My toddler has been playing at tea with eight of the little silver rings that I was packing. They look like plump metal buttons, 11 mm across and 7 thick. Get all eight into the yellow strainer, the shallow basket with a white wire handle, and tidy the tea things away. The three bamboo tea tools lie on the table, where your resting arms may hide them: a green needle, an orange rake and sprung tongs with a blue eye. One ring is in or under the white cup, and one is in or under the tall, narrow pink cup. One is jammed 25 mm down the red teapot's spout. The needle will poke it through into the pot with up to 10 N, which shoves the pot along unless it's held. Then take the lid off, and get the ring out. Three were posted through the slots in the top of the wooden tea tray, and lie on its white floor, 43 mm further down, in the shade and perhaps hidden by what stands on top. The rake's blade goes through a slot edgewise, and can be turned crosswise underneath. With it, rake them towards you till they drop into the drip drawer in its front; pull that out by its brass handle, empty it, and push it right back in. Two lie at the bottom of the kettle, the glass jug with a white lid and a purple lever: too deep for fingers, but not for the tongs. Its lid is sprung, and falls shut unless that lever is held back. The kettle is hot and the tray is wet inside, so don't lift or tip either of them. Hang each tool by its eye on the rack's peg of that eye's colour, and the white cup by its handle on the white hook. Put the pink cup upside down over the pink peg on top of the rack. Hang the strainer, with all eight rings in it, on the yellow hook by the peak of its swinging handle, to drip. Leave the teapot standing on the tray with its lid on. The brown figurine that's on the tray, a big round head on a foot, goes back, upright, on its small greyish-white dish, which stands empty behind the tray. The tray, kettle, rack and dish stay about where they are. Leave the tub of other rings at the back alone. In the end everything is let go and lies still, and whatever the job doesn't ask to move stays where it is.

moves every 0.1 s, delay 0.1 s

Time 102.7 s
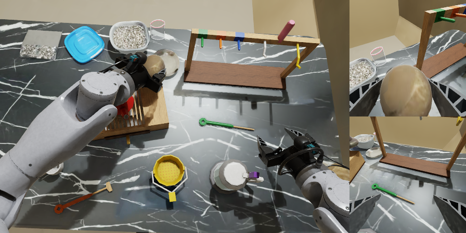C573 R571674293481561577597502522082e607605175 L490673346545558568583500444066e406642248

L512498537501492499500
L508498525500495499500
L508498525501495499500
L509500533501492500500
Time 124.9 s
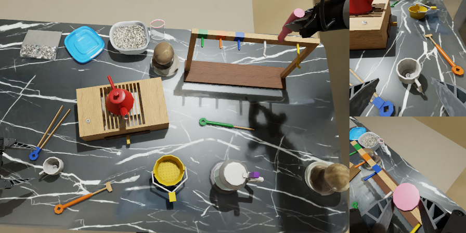C573 R579642357464582545577499564029e595578252 L401700276576564508510500401082e375606219

R500504501
R500504501
R500505501
R500503501
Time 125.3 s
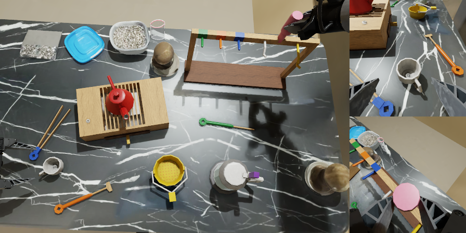C573 R579644357464582545577499564029e595579252 L401700276576564508510500401082e375606219

R500503500
R500503501
R500504500
R500505501
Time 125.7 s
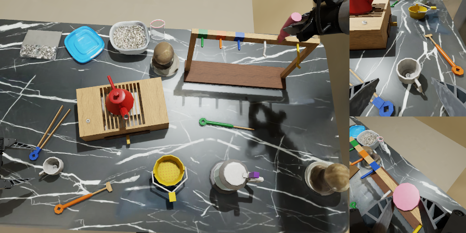C573 R579645357464582545577499564029e595580252 L401700276576564508510500401082e375606219

R500505501
R500505501
R500504501
R500502501
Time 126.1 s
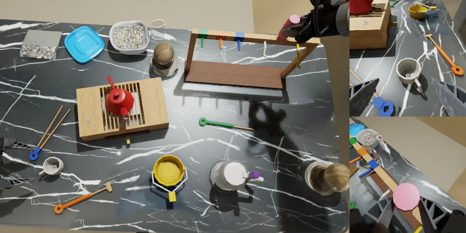C573 R579647357464582545577499564029e595580253 L401700276576564508510500401082e375606219

hold
hold
hold
R500499501501499500521
R500500500500499500521
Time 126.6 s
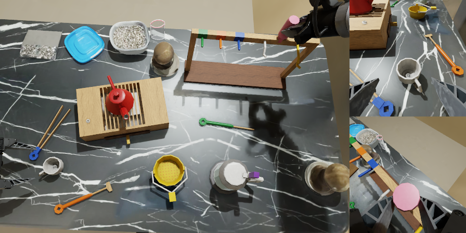C573 R579648358463581545577499564032e595581253 L401700276576564508510500401082e375606219

R500500499500500500514
hold
hold
hold
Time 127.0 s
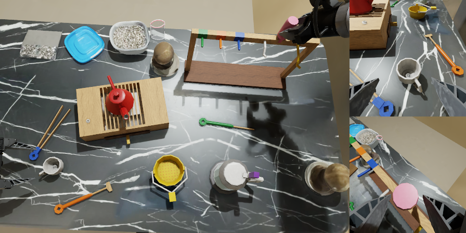C573 R579648358464581545577498564049e596580252 L401700276576564508510500401082e375606219

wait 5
R505488494 L506505500
R511476487 L513510499
R514472487 L516511497
R512478489 L518512498
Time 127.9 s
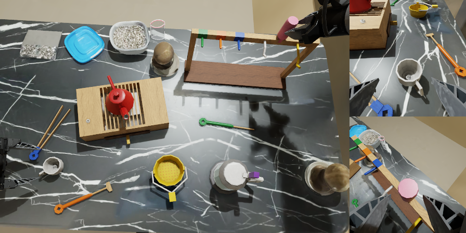C573 R581642354463582545576499565049e598578249 L403703277576565509510501401082e375607219

R510483490500501501500 L519514500
R509492491501503501500 L521515500
R508499492502504501500 L520515500
R510508486503508503500 L512509500499501499460
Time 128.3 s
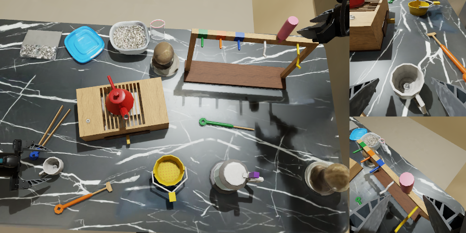C573 R585637350464581547578498563049e601577243 L410708277576565508510501401082e376609219

R513514482504513504500 L505503500499501499460
R514516479504513505500 L500501501500500500472
R511514481504511505500 L500501501500499500489
R510511484504510504500 L500500501500500500489
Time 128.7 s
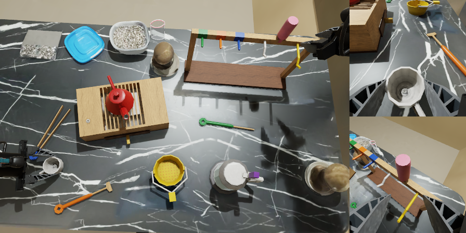C573 R589642344470576557587498549049e609582231 L412709276576564507509500400052e376611219

R505506490502505502500 L500500500500500500489
R504505493501504502500
R505505494502505502500
R505507492502505502500
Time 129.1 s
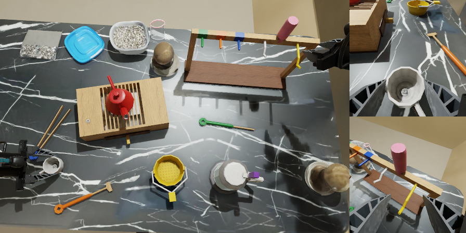C573 R592645340473573562591499541049e612586223 L412709276576564507510500400052e376611219

R504505494501504502500
R502503495501503501500
R502503496
R502503496501502501500
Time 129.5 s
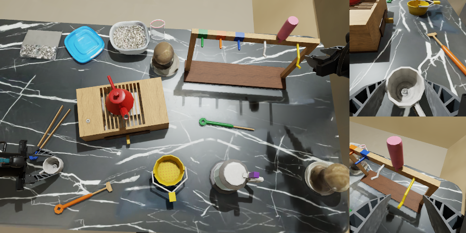C573 R593647338475572565593500536049e613589219 L412709276576564507510500400052e376611219

R503503497501503501500
R502503497
R502502498501501501500
hold
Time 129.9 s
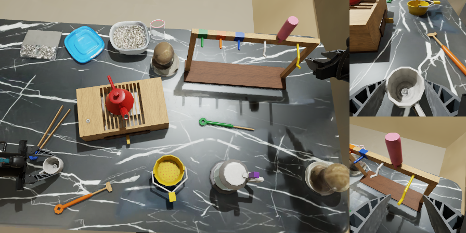C573 R594647336476571566594501533049e614590217 L412709276576564507510500400052e376611219

hold
hold
hold
L501478500
L501456500
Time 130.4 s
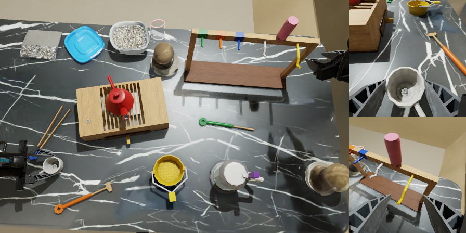C573 R594648336476570567594501533049e614591216 L413708276576564507510500400052e376610219

L504461500502503502490
L510477499504506502490
L522488501506511502490
L529493503508514503490
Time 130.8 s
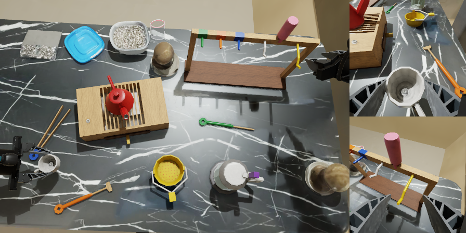C573 R594648336476570567594501533049e614591216 L415696276576565506506502400052e375600217

L536495504510516502490
L538497503510517502490
L538497504510517502490
L538497505510516502490
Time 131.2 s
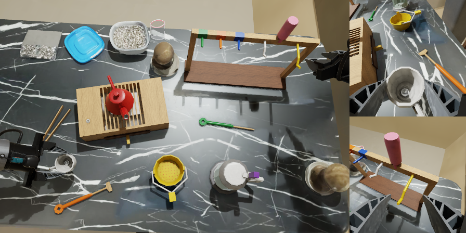C573 R594648336476570567594501533049e614591216 L429695276572569497480516403052e375602218

L538497504510516502490
L538497504510517502490
L538496504510517502490
L539496504510517502490
